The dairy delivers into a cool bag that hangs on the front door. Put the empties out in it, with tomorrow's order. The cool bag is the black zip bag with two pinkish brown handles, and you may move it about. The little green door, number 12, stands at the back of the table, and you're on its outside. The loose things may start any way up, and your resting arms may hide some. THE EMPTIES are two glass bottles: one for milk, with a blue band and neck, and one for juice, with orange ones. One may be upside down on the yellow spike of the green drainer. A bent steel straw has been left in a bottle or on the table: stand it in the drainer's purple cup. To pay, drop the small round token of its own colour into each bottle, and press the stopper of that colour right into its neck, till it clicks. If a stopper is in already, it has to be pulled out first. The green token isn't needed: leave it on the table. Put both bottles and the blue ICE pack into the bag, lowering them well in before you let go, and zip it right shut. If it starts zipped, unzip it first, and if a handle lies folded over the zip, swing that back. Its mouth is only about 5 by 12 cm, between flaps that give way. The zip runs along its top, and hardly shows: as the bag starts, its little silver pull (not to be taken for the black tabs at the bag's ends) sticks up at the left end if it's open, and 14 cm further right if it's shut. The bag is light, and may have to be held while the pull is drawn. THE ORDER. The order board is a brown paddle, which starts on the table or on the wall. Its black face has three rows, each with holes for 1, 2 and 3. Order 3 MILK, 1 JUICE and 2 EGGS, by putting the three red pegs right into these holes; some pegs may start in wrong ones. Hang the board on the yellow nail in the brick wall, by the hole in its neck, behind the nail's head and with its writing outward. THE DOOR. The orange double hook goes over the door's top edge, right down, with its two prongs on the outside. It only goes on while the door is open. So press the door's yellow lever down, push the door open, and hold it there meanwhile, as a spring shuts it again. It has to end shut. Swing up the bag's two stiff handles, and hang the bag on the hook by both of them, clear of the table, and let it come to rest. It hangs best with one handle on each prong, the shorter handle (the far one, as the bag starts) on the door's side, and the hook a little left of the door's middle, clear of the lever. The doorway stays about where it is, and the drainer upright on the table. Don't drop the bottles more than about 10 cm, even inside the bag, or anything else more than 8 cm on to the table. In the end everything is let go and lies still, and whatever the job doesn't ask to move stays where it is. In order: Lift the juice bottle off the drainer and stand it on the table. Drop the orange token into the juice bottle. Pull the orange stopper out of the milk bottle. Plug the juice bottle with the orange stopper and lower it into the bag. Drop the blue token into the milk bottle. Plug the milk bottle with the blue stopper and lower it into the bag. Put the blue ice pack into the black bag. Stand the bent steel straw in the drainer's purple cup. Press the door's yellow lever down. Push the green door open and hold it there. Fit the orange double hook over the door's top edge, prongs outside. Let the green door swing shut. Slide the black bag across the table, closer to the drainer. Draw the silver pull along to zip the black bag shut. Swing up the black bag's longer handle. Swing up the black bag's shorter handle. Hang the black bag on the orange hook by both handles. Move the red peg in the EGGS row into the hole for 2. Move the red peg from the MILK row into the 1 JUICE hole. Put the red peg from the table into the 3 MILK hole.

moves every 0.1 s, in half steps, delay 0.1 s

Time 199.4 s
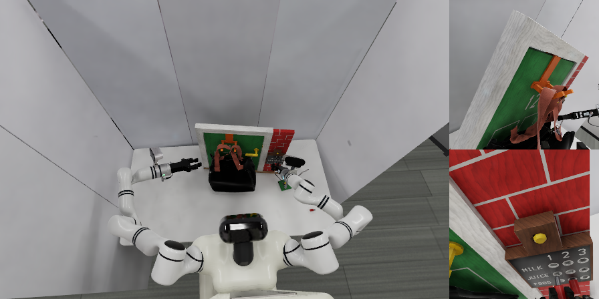C561 R562799390481571567595530494012e617737299 L464763377588530537548455424036e405733296

R500500506
R502500506
R502500506
R500500506
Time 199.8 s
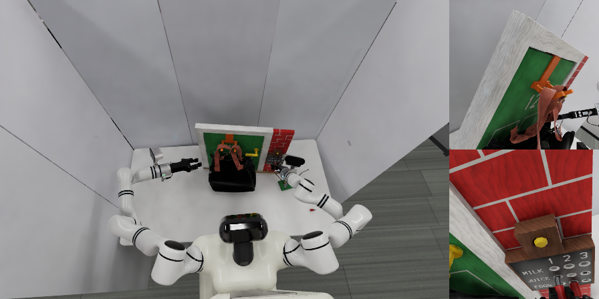C561 R562799391481571567595530495012e617737300 L464763377588530537548455424036e405733296

R500500506
R500498506
R500498504
hold
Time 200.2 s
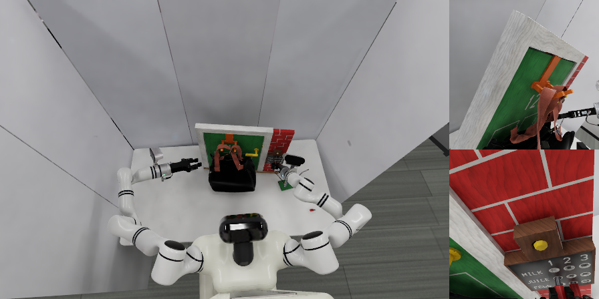C561 R562799391481572567595530494012e617737301 L464763377588530537548455424036e405733296

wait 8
R500500502500502500490
R498502502500506500490
R498500504
R496500502
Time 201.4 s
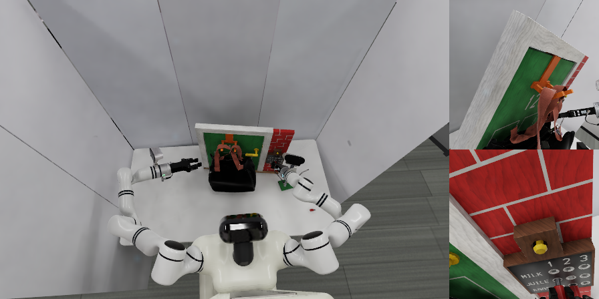C561 R562799392483571568595530492012e616737301 L464763377588530537548455424036e405733296

R500500502
R500502504
hold
hold
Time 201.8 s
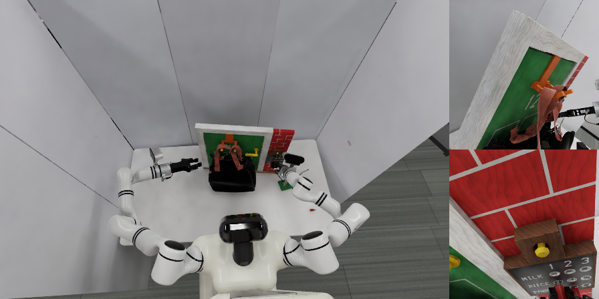C561 R562799393483571568595530492012e616738302 L464763377588530537548455424036e405733296

hold
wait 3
R500500504
R500500508
R500500510
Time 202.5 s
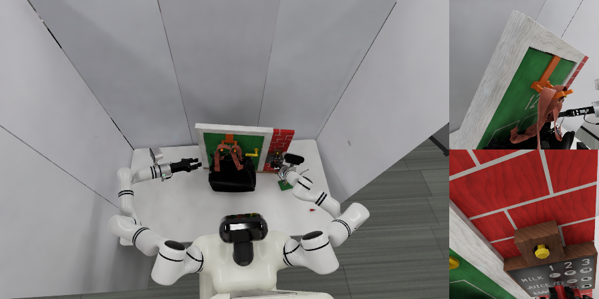C561 R562799394483572568595530492012e615737302 L464763377588530537548455424036e405733296

R500498506
hold
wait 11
R500498504502500500514
R500498504502500500508
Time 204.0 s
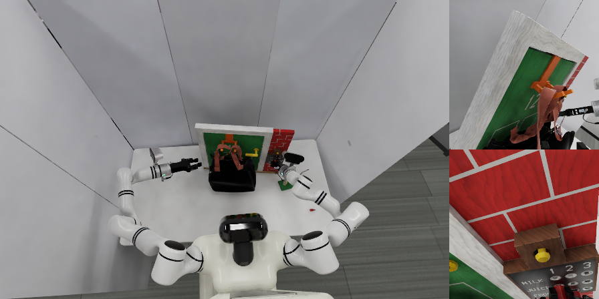C561 R562799394483572568595530492013e615737303 L464763377588530537548455424036e405733296

R500498502502500500506
hold
hold
hold
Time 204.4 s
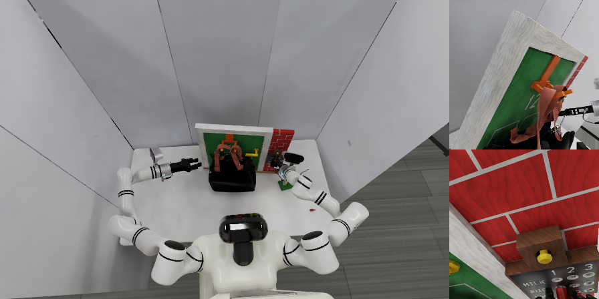C561 R562799394483571568595530492020e615738302 L464763377588530537548455424036e405733296

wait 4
R505496470498502500506
R508490440496506502506
R534516425484526502500
R558544424472544499500
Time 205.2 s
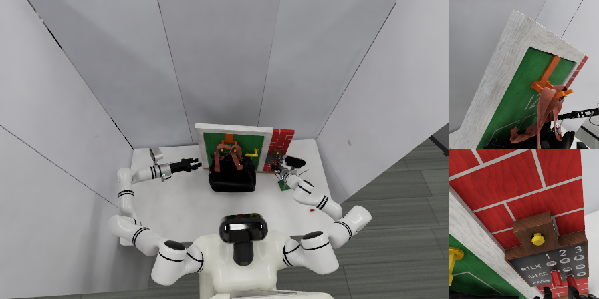C561 R565799385488574566593531482025e616739299 L464763377588530537548455424036e405733296

R566560416468554499500
R564560414470556499500
R564560412472558497500
R566562410474562495500
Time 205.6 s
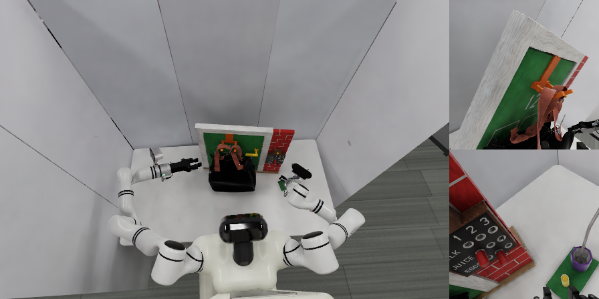C561 R579811368513586549577523440025e611745298 L464763377588530537548455424036e405733296

R566562410478562491500
R564562408480562489500e472522505
R556558415482556488500e478514509
R554548429486548486500
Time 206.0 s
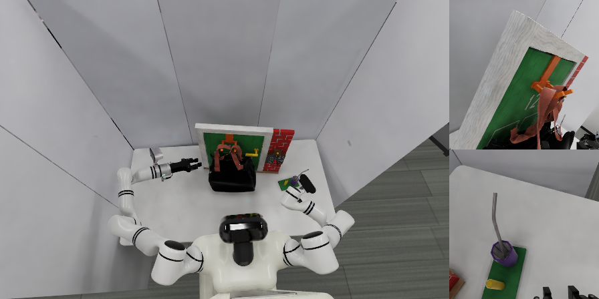C561 R593823350536590525542509410025e605751298 L464763377588530537548455424036e405733296

R542540441490540488500
R535536447492534490500
R525526459494524492500e496496512
R519520466494518494500e504488518
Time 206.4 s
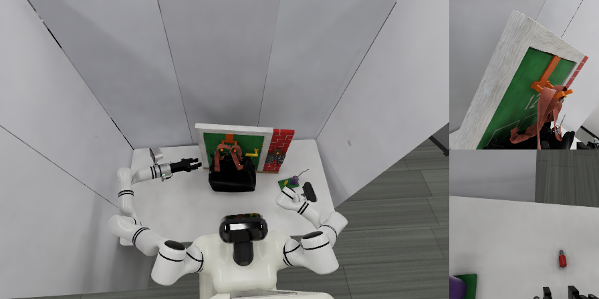C561 R601830339547588510517502402025e601754298 L464763377588530537548455424036e405733296

R514508488496508496500
R506502498
hold
hold
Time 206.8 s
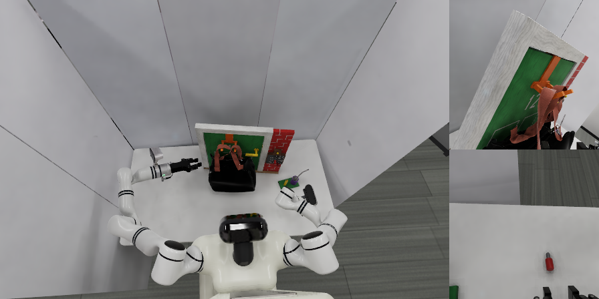C561 R602831338549587507514500401025e602753300 L464763377588530537548455424036e405733296

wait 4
R524512505
R540524507
R538518501
R528518501
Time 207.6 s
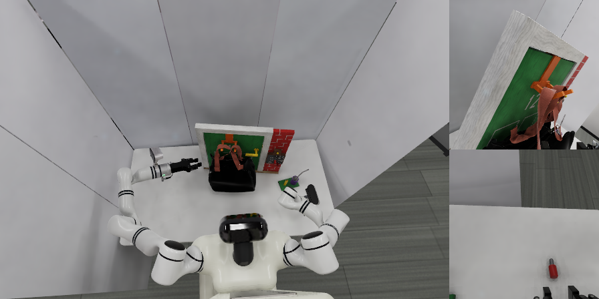C561 R607834339549587507514500401025e604752299 L464763377588530537548455424036e405733296

R526520503e516484504
R526518501e516484506
R522512505
R512508502
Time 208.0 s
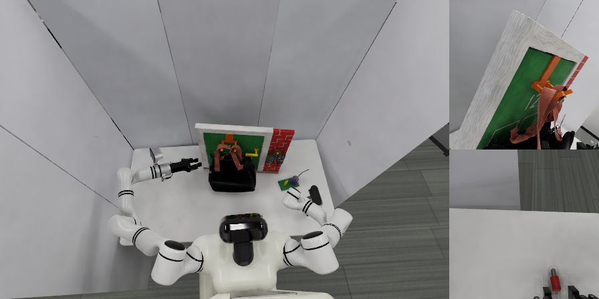C561 R612838340549587507514500401025e606750299 L464763377588530537548455424036e405733296

R508510498
R508510498
R508512498
R506512498e504492508
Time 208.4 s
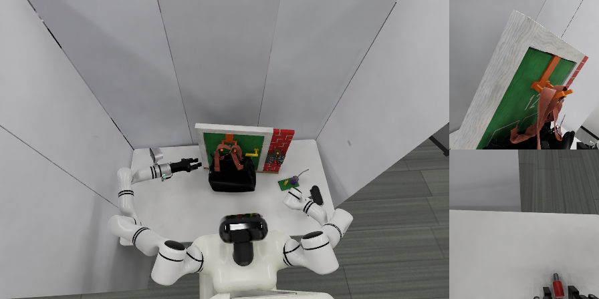C561 R613840340549587507514500401025e606750299 L464763377588530537548455424036e405733296

R506512498e504492508
R508506504
R506502502500498498474
R500502500500498498474
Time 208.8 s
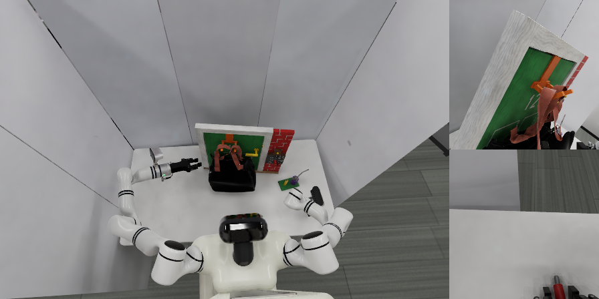C561 R614841340549587507514500401014e607749300 L464763377588530537548455424036e405733296

R498500500500498500485
R498500500500500500490
R500500500500500500489
R500500500500500500489
